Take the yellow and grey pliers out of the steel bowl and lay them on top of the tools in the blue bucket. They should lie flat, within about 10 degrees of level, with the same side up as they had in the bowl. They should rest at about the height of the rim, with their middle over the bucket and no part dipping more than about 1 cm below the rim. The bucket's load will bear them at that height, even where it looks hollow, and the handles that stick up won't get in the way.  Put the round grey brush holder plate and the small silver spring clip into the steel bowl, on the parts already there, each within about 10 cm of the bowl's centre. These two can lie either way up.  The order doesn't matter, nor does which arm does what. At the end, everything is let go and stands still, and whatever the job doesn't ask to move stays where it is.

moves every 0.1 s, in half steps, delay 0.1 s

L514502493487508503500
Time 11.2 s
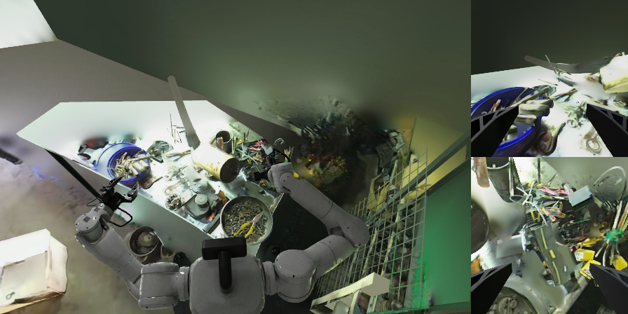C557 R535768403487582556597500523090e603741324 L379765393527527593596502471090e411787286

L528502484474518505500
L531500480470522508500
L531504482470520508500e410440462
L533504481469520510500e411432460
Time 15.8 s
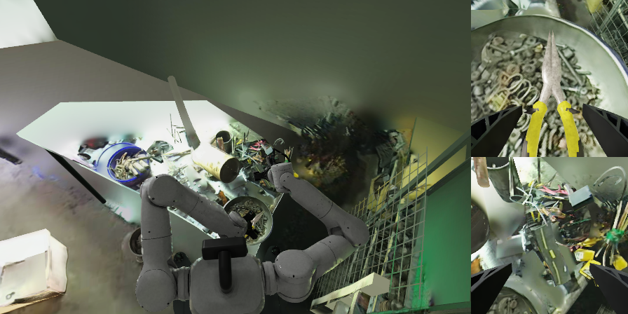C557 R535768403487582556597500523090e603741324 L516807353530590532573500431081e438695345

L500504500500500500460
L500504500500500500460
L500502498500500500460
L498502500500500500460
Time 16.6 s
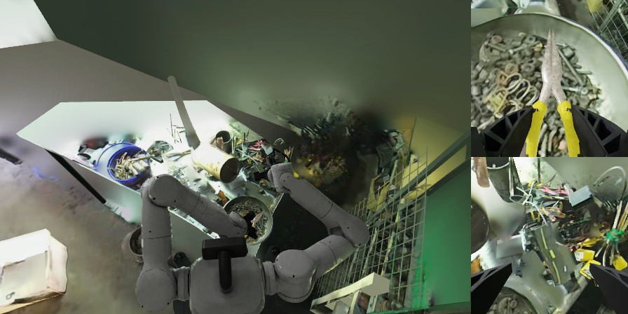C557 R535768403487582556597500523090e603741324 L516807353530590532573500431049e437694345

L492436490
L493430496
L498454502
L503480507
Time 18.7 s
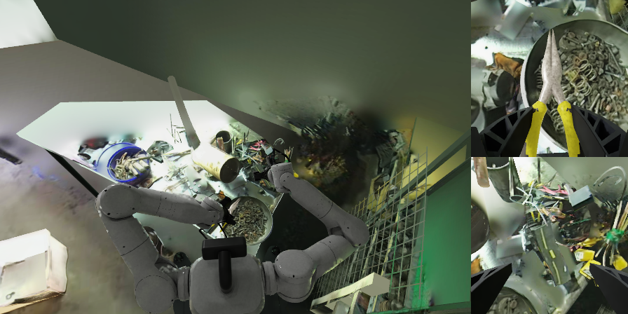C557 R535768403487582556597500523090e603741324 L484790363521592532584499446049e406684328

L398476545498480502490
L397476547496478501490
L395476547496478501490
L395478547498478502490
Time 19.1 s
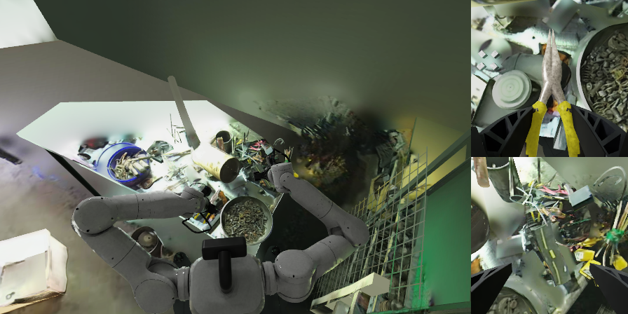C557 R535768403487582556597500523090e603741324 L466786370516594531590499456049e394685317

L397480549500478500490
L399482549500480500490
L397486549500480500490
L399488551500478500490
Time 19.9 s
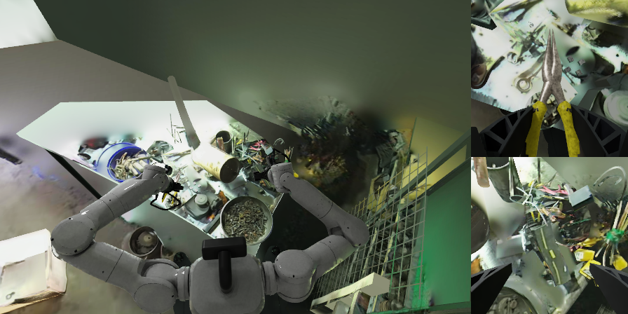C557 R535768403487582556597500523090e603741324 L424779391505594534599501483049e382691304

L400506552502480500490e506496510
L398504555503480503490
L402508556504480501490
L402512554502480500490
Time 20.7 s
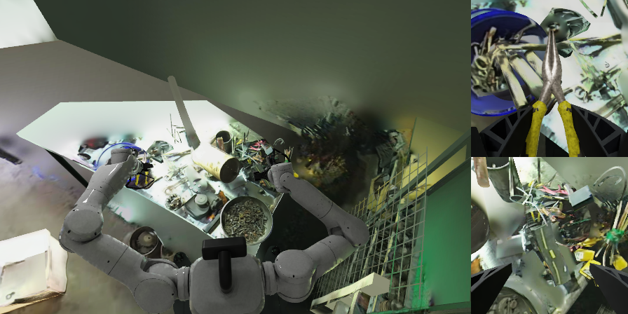C557 R535768403487582556597500523090e603741324 L384780415495591540599500513049e385695313

L408512553502482500490
L411514550502482502490
L431528544502486502490
L446544533500490502490
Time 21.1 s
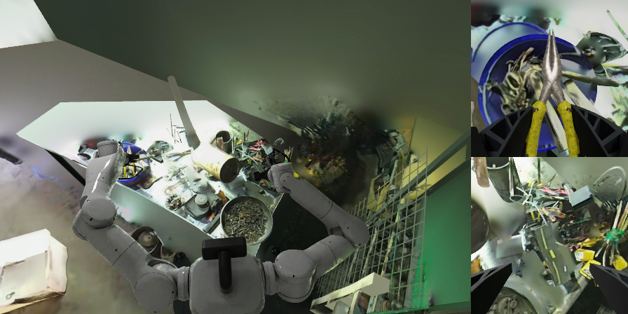C557 R535768403487582556597500523090e603741324 L365781426489590543597499525049e390700323

L468556515500494502490
L487558505
L498546500e514518520
L502532500e515510516
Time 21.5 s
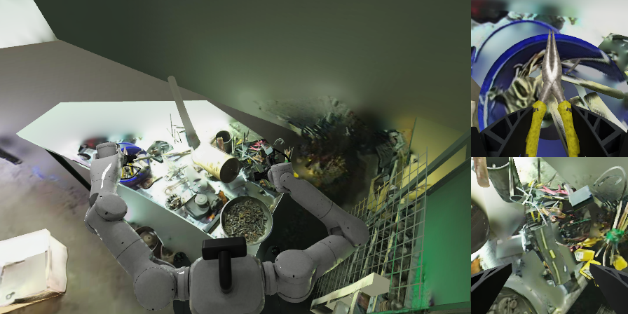C557 R535768403487582556597500523090e603741324 L359790430487590543596499529049e393708330

L498516498
L500508498
hold
hold
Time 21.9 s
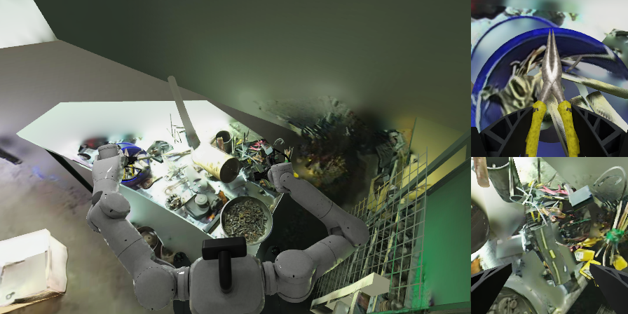C557 R535768403487582556597500523090e603741324 L359793430487590542596500529049e395709331

hold
hold
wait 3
L498500500500500500524
L498500500500500500524
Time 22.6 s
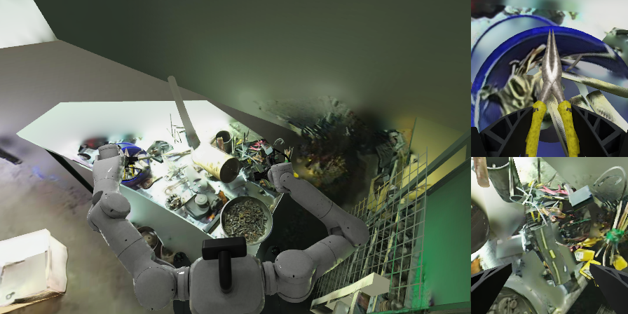C557 R535768403487582556597500523090e603741324 L359793430487590542596500529050e395709331

L498500500500500500520
hold
hold
hold
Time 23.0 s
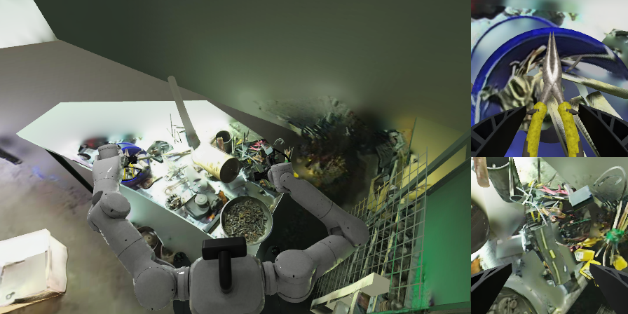C557 R535768403487582556597500523090e603741324 L359793430487590542596500529072e395708331

hold
L502474498
L504446499
L539432500506506499495
L573438496512514501495
L604462492515520499490
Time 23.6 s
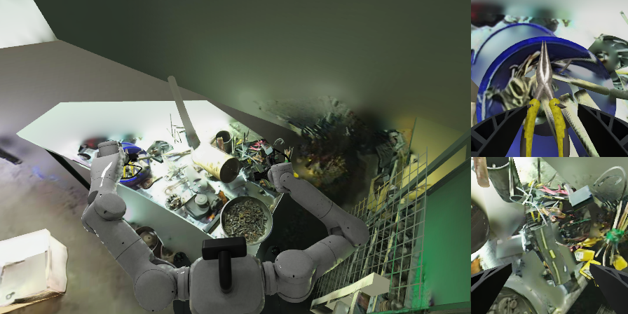C557 R535768403487582556597500523090e603741324 L364785429488589544597500526069e393702328

L612484492515522499492
L618510495513522499489
L614520503515522499493
L612534512515522499490
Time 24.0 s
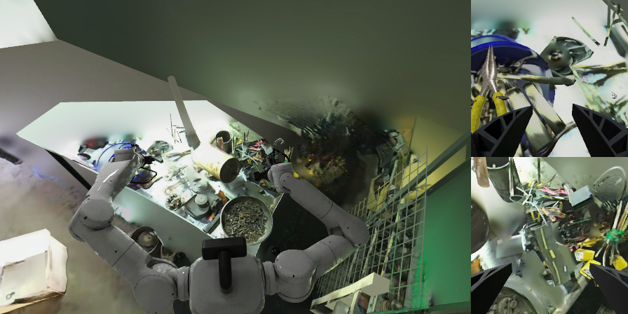C557 R535768403487582556597500523090e603741324 L387784429495584555599499510056e390695321

L604546519512520501493
L599562524508520502491
L594566527508520502494
L581560524508516500493
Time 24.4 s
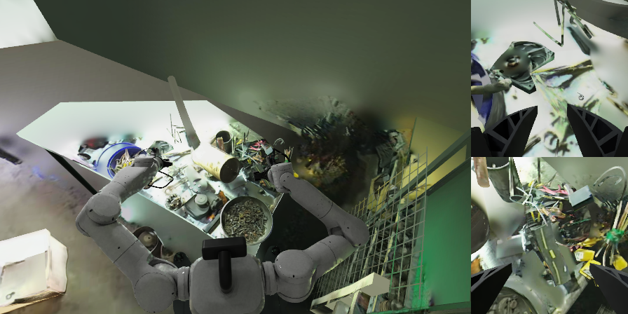C557 R535768403487582556597500523090e603741324 L408793434503578563600499496044e393698326

L570552518506514499500
L550538513504510501500
L539528511502508500500
L521514509
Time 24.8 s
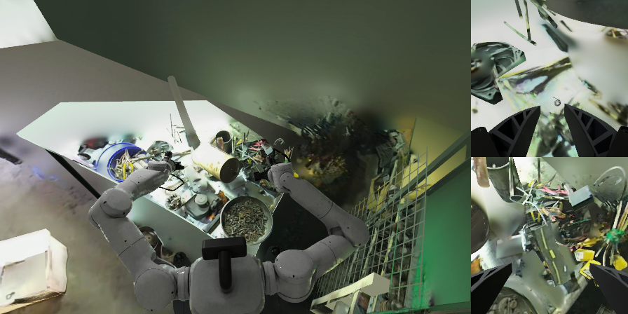C557 R535768403487582556597500523090e603741324 L420802438508575566599500487039e398704332

L510504502
L504498501
L503498503
L502496502
L502496502
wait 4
L502522509
L504546517
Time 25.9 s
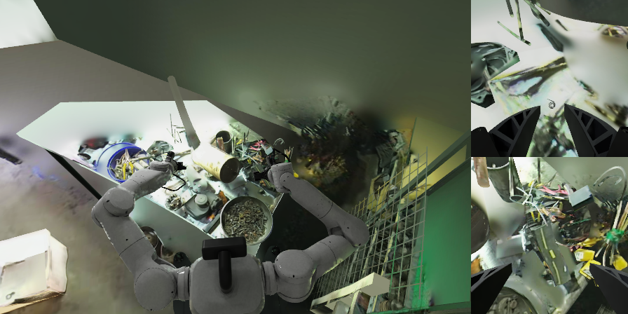C557 R535768403487582556597500523090e603741324 L422803439509574566599500486039e399706334

L507562514
L507562514
L506548511
L505538505
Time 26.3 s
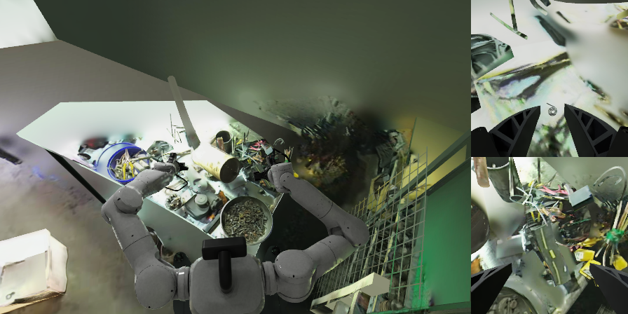C557 R535768403487582556597500523090e603741324 L422813443509574567599500486039e403712339

L502522502e523504515
L502514500e524496513
L498504502500500502462
L498500502500500500462
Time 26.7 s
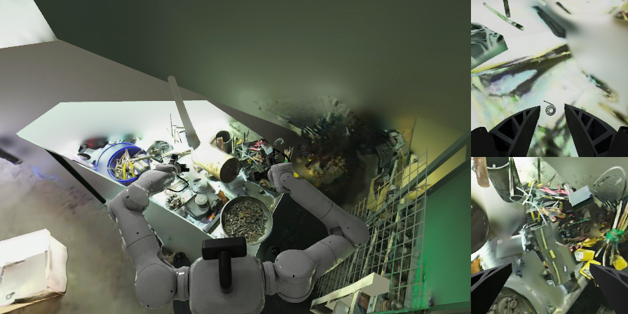C557 R535768403487582556597500523090e603741324 L423817444510574566599500486031e407714341

L498500500500500500477
L498500500500500502490
L496500499500500502490
L500500500500500500490
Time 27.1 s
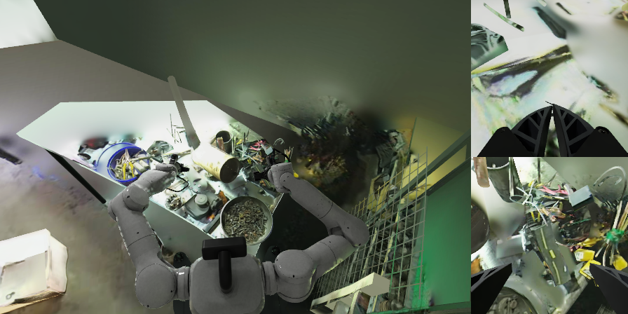C557 R535768403487582556597500523090e603741324 L423817444510574566599500486011e407714341

L498480491
L498458483
L492440482
L492434480
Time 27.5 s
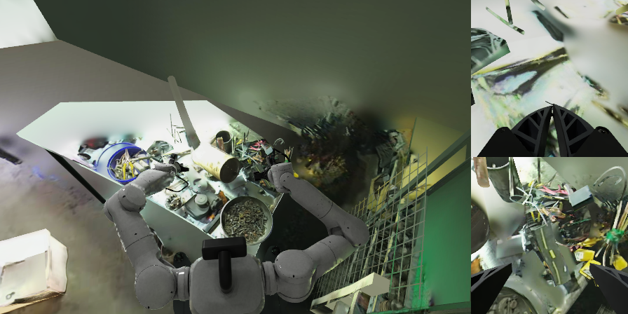C557 R535768403487582556597500523090e603741324 L423812441510575566599500486011e405710339

L494458490
L496482501
L496500499
L497500497
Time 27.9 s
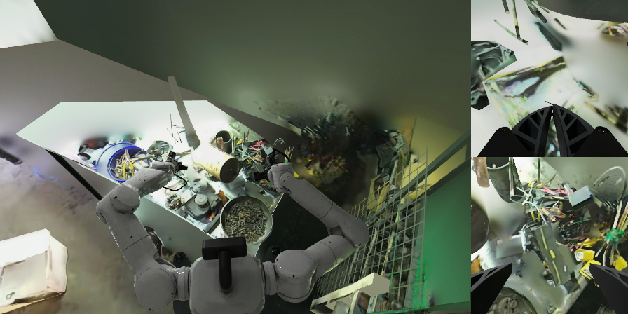C557 R535768403487582556597500523090e603741324 L423805440510574566599500486011e403704336

L497500497
hold
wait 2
L516490481
L533480462498500502490
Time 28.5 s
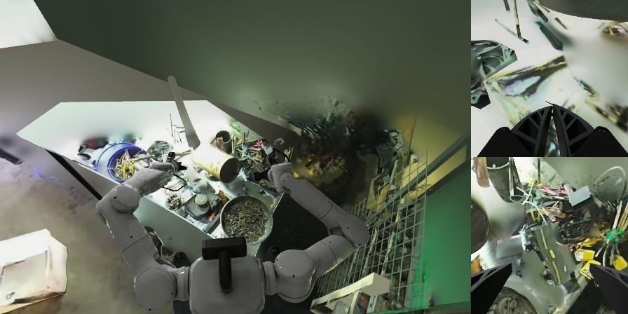C557 R535768403487582556597500523090e603741324 L423805439509574566599500486011e402703336

L555464445494502501490
L566454433
L573448428496502499490
L576448425494502499490
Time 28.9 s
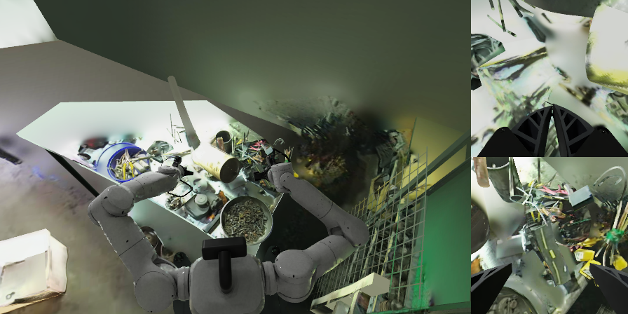C557 R535768403487582556597500523090e603741324 L433799426508577563599501486011e401695331

L580446426494502499490
L580450424494504501490e492468472
L582454426494504501490e497474479
L584460424494502499490
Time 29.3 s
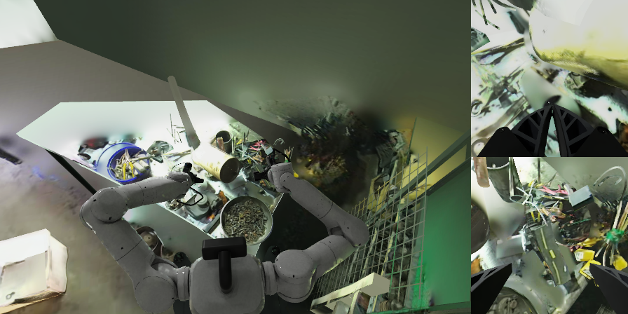C557 R535768403487582556597500523090e603741324 L448790410508581558599501485011e401687326

L586468425494504499490
L591476424494506501490
L593486424494504501490
L596492425494504501490
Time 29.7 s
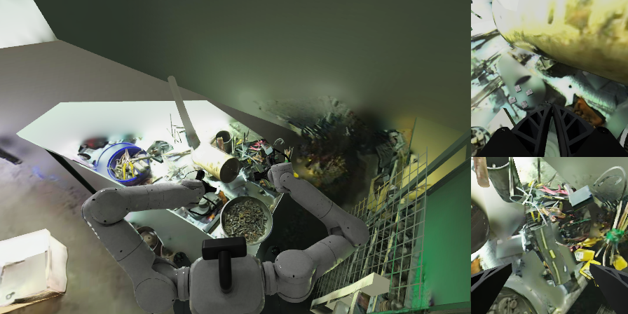C557 R535768403487582556597500523090e603741324 L465784394508584554599500485011e405682325

L596502427493504503490
L598512426493506503490e547522545
L598522426491506502490e547540555
L601532424488504497490
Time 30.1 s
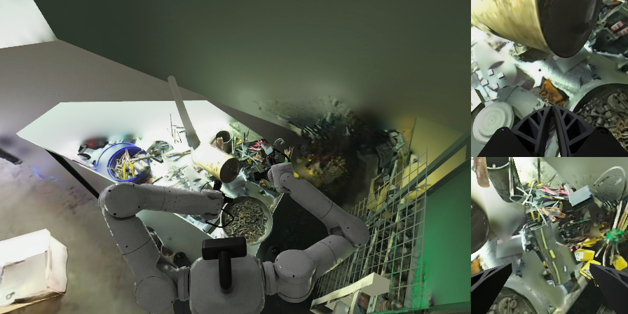C557 R535768403487582556597500523090e603741324 L486785378507586550599501484011e418683333

L602534428490504500490
L600532430491504502490e579554552
L597532431492506500490e573568551
L596536429488504497490
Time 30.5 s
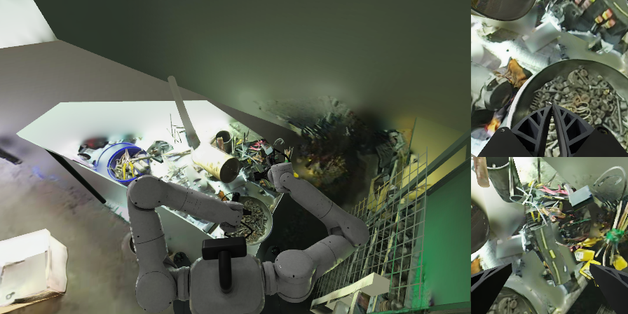C557 R535768403487582556597500523090e603741324 L502790367507588547599501483011e430690341

L576544443492504500490
L561550454494504501490e562564524
L535554471e538564521
L522556476
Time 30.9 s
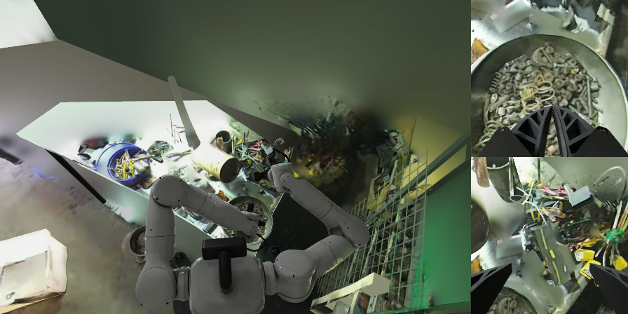C557 R535768403487582556597500523090e603741324 L516798358508590543598501481011e443700347

L507546487
L504534493
L503516497
L503506497
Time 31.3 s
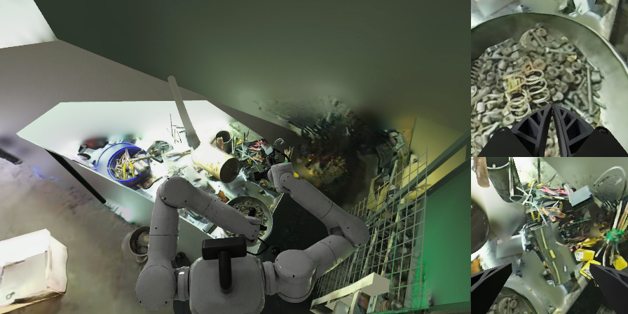C557 R535768403487582556597500523090e603741324 L517806356508591542598500481011e446706349

L503502497
L503502497
L503502497
L503502497
hold
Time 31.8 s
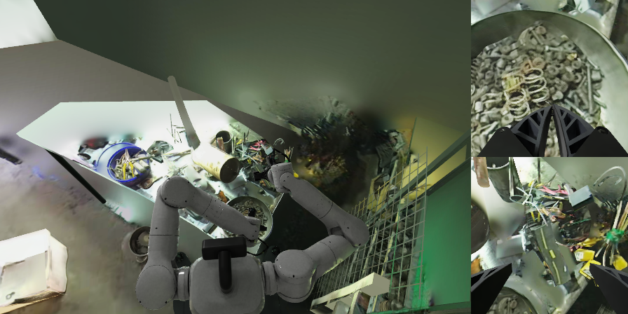C557 R535768403487582556597500523090e603741324 L517806356508591541598500481011e447706349

hold
hold
hold
L500500500500500500520
L500500500500500500520
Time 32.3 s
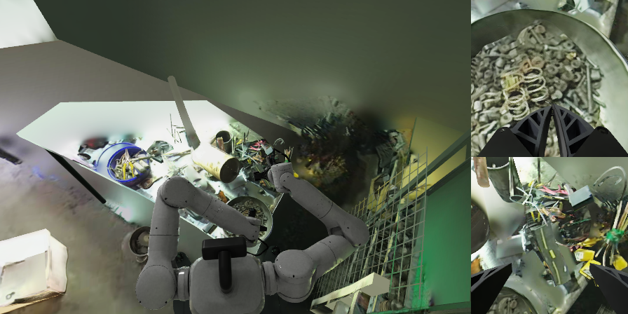C557 R535768403487582556597500523090e603741324 L518806356508591541598500481013e447706349

L500500500500500500514
hold
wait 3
L500472500
L500444500
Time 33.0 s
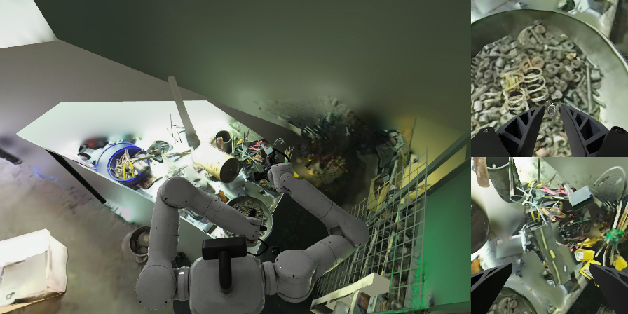C557 R535768403487582556597500523090e603741324 L517806355508591541598500481030e446705348

L486414515502508498500
L469400528502516498500
L446416548502524498507
L434438557503532497507
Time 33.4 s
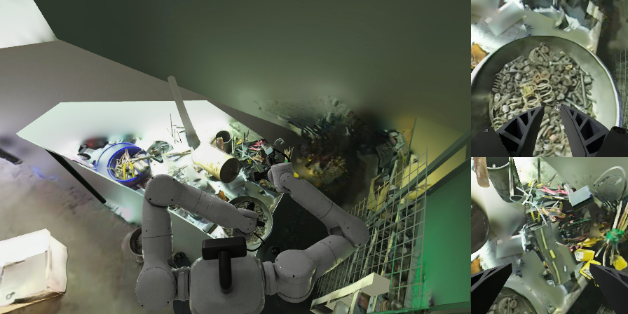C557 R535768403487582556597500523090e603741324 L514790358512591539596500470031e435698345

L421464560502532498508
L419478560502532498505
L420484556502532498507
L420484556502532498505
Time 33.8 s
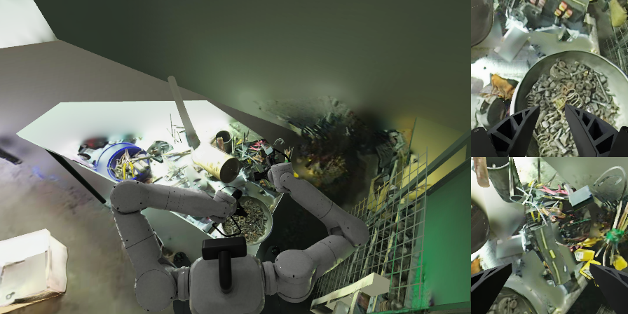C557 R535768403487582556597500523090e603741324 L500784369524591535583500445041e411695337

L422484556500532498507
L422484558500530498505
L420488556500530498507
L422490555500532498505e457512462
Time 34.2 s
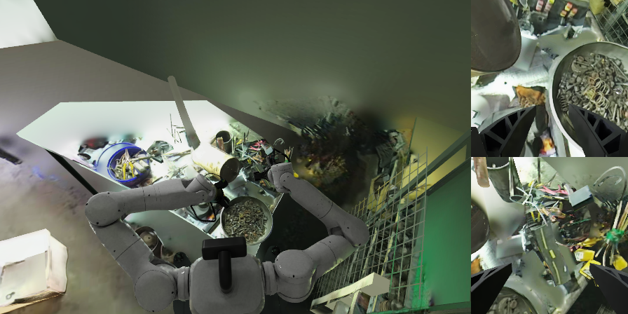C557 R535768403487582556597500523090e603741324 L485781379533590528565500424050e395699328

L424494557501532496507e476494470
L416496557502534500505
L413506559502534500507
L415514559500534500505
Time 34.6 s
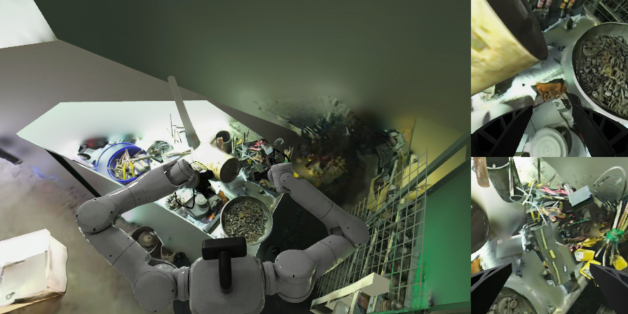C557 R535768403487582556597500523090e603741324 L471781389541589518541499409058e390701324

L418530558500534502507
L422540555502534502505
L424554549500534502507
L426560549500534500505
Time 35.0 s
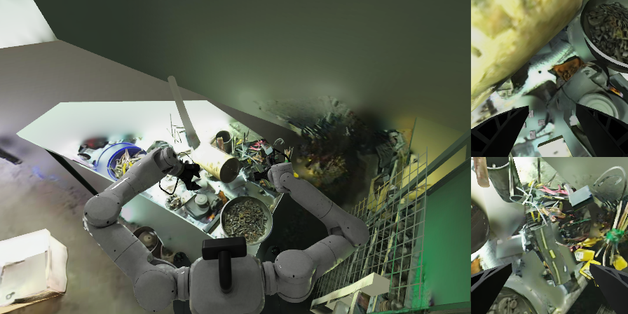C557 R535768403487582556597500523090e603741324 L454786400545589507514500401067e393703328

L440564540500526502505
L452566530498518502500
L476556515498510502500
L490548506e524514520
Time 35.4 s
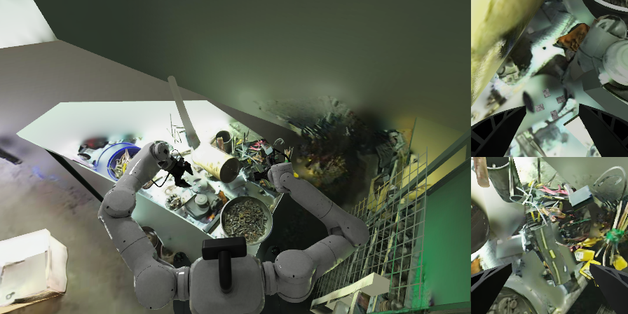C557 R535768403487582556597500523090e603741324 L443799408545589498496500400073e400710336

L502524500e516500512
L498506502
L499496506
L499496504
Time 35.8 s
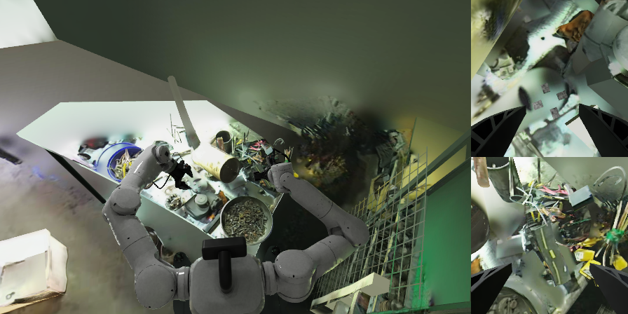C557 R535768403487582556597500523090e603741324 L443803408545589497495499400073e402712338

hold
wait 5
L504514501500488500500
L510528500500476502500
L511540494499474504500
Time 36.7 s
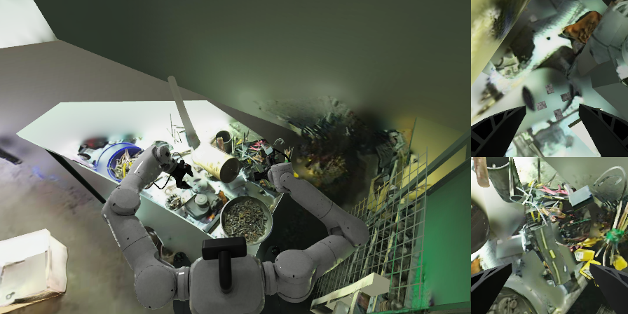C557 R535768403487582556597500523090e603741324 L443804409545590501502500400073e402712338

L513544495499476504500
L511542494498484502500e511498506
L510542494498492502500e518500512
L504532499
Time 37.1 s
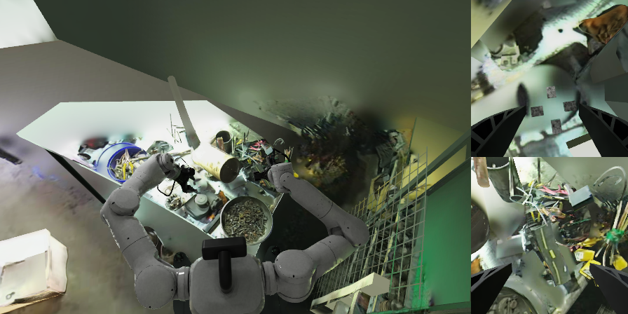C557 R535768403487582556597500523090e603741324 L446812409542590508518500402073e401712337

L509524498
L503518497
L502510498
L502506500500500500460e513492507
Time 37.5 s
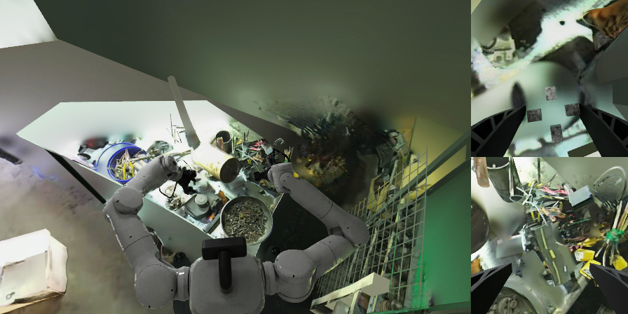C557 R535768403487582556597500523090e603741324 L446816409541591508518500402073e403713339

L502504498500500500460e511490506
L498500500500500502460
L500500500500500500460
L500500500500500500460
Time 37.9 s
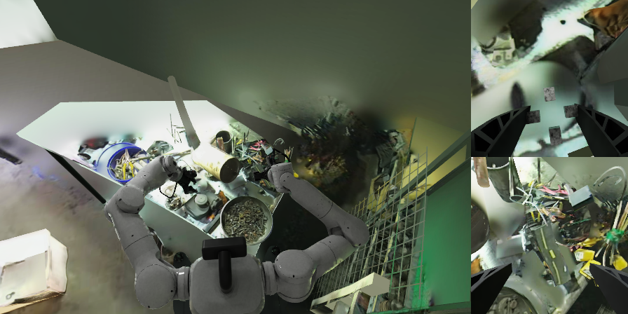C557 R535768403487582556597500523090e603741324 L447817409541591508519500402062e404712339

L496478499
L490456498
L485438501
L484432500
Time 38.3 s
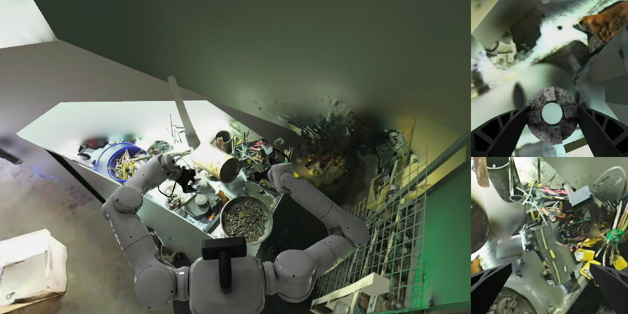C557 R535768403487582556597500523090e603741324 L445810408541591507518500402062e403709338

L489456502
L495484505
hold
hold
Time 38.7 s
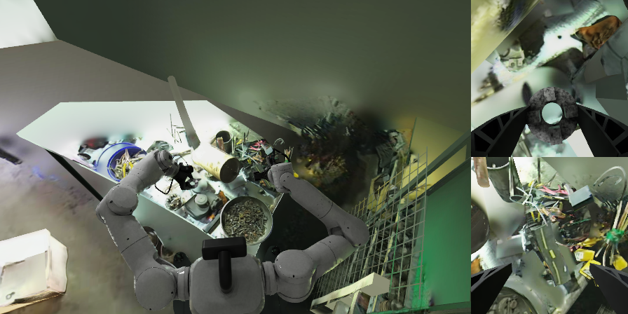C557 R535768403487582556597500523090e603741324 L444805408541591508518500402062e401705335

L499474496
L500446492
L512414484502496498490
L524402473502492498490
L546416451502490498490
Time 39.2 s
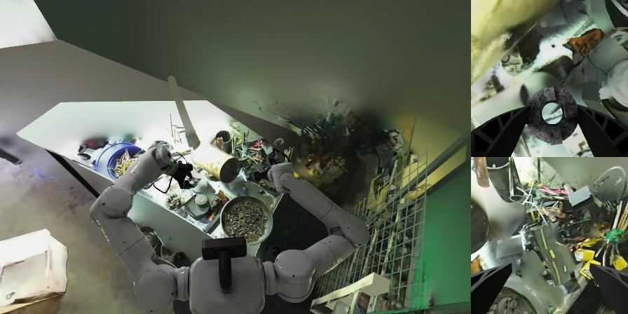C557 R535768403487582556597500523090e603741324 L446794404541591508521499402062e399699331

L564436434502490498490
L577464421502492498490
L581480422502492498490
L586496419500492498490e480504481
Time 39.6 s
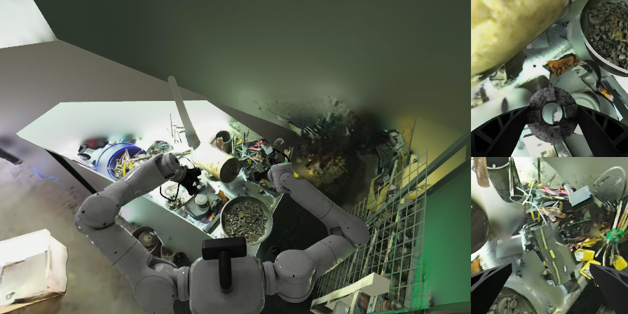C557 R535768403487582556597500523090e603741324 L459784391540591512529500404062e394691323

L589502423500492498490e489512495
L596512429498494498490
L599520434498496498490
L603528441500496500490
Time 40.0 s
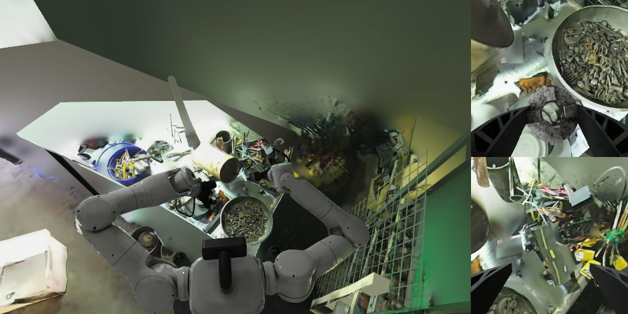C557 R535768403487582556597500523090e603741324 L477785377539591516536501407062e394692323

L602534445498496500490
L601536449
L598536454498500502490
L580544464498498502490
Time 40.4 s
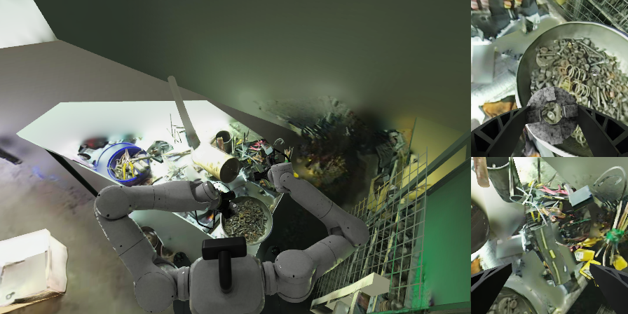C557 R535768403487582556597500523090e603741324 L497791368539590517540500408062e405694333

L564554471
L535558481
L517554487
L503542495
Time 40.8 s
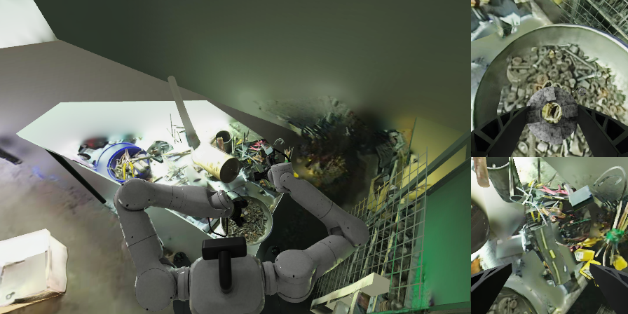C557 R535768403487582556597500523090e603741324 L508801363539591517540500409062e416698341

L501532496
L500516498e514496503
L500508500e512490501
hold
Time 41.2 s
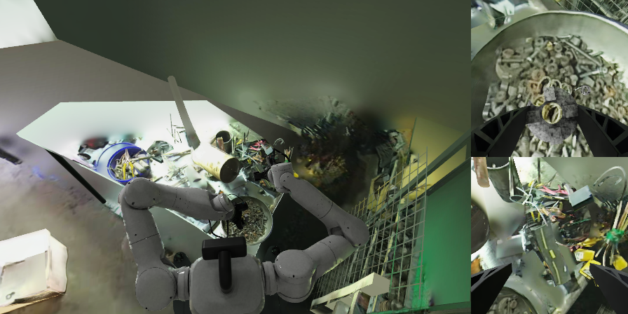C557 R535768403487582556597500523090e603741324 L508807363539591517540499409062e418701343

hold
hold
hold
L500500500500498500515
L500500500500498500515
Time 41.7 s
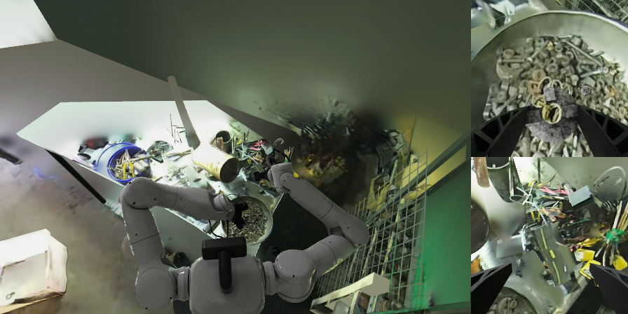C557 R535768403487582556597500523090e603741324 L508807363539591517541500409062e419700343

L500500500502500500513
hold
hold
hold
